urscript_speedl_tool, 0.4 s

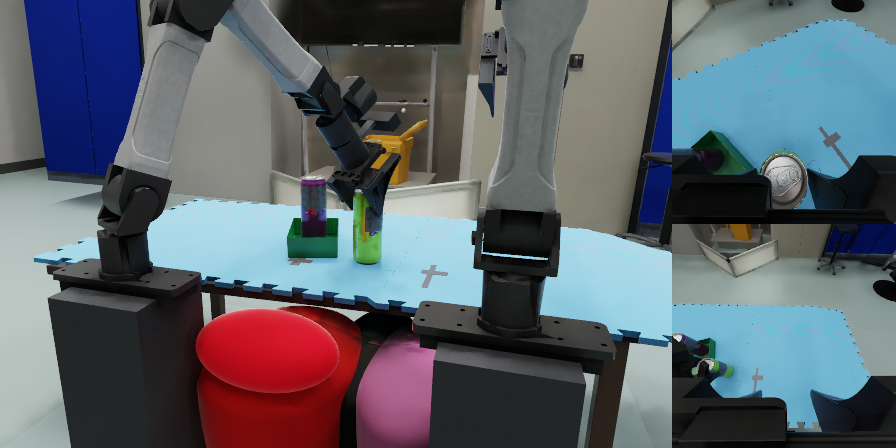R 289 32 820, 22 69 69, 96 -1 -29, 73. L 55 225 963, 48 78 40, 64 0 -77, 74. Camera 346, 0 26 97, 100 0 0

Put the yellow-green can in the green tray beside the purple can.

speedl(in_tool([0.000, 0.000, 0.000, 0.00, 0.00, 0.00]), a=5) # right
rq_move(4) # right
speedl(in_tool([-0.001, -0.001, 0.000, 0.00, 0.00, 0.00]), a=5) # left
rq_move(0) # left
